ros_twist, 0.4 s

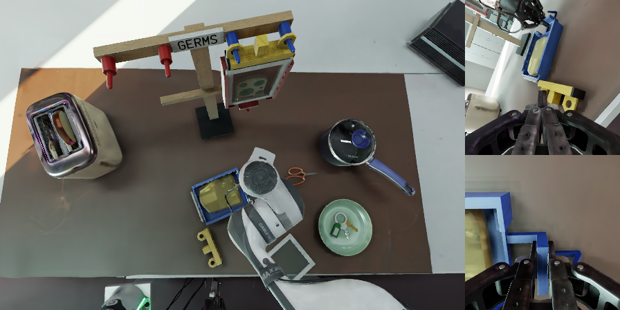R 490 -81 23, 1 -5 -100, 39 -92 5, 13. L 159 43 103, 93 -2 -36, -33 -47 -82, 0. Camera 470 4 763, 15 -2 -99, 0 -100 2

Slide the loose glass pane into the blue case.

right_twist: {linear: {x: 0.000, y: 0.000, z: 0.000}, angular: {x: 0.00, y: 0.00, z: 0.00}}
right_gripper: {position: 0.000}
left_twist: {linear: {x: -0.064, y: -0.182, z: -0.072}, angular: {x: 0.44, y: -0.56, z: -0.83}}
left_gripper: {position: 0.000}
